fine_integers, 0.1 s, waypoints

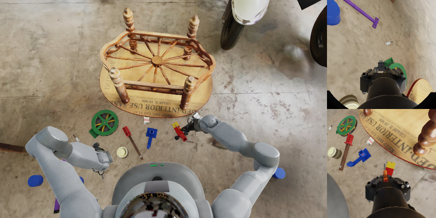R 435 -167 91, 8 43 -90, 66 -70 -28, 14. L 331 420 90, 41 37 -83, 81 28 52, 26. Camera 149 -5 1426, 31 -3 -95, -1 -100 2
43501,-16713,9054,-25627,-9507,-3227,1412,33102,41960,9042,15991,23918,8463,2575

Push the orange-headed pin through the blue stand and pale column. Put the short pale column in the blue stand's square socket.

41644,-6685,6054,-21007,-14097,-4456,0,35931,29918,10042,11902,25785,5569,1436
